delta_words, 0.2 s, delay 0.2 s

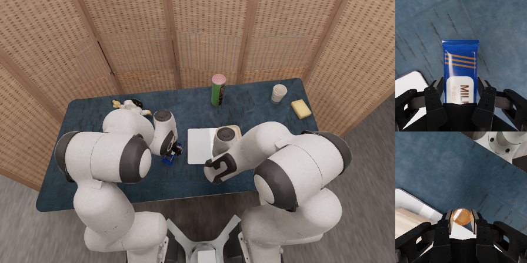R 99 1075 430, 0 100 1, -82 0 -57, 27. L -144 1073 511, 0 100 -1, -91 0 42, 53. Camera 1143, -1 86 51, 100 1 0

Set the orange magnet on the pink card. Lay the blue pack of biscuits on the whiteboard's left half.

R left 2 away 2 tipaway 0 close 10 L right 2 up 1 away 3 tipaway 0
